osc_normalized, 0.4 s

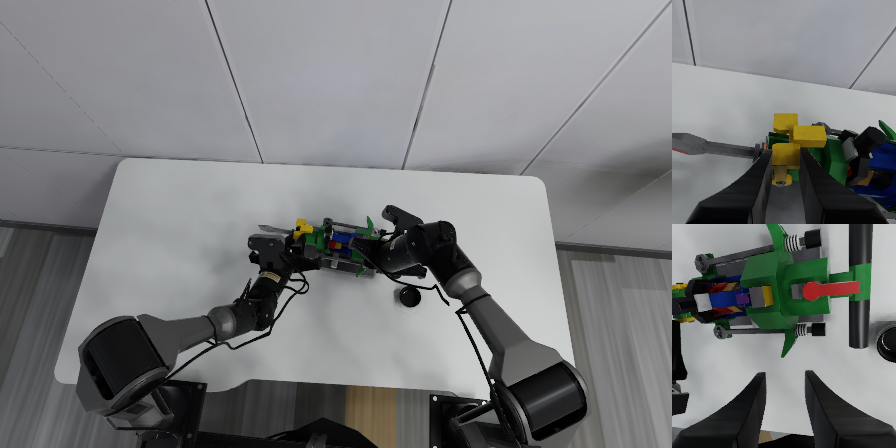R 295 -107 166, 8 33 -94, -25 -91 -34, 29. L 359 65 122, 85 -25 -47, -13 -96 27, 21. Camera 58 -45 958, 38 3 -92, 5 -100 -1

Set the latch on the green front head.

[0.000, 0.000, 0.000, 0.000, 0.000, 0.000, 0.40, 0.012, 0.060, -0.012, -0.383, 0.059, -0.001, 1.00]
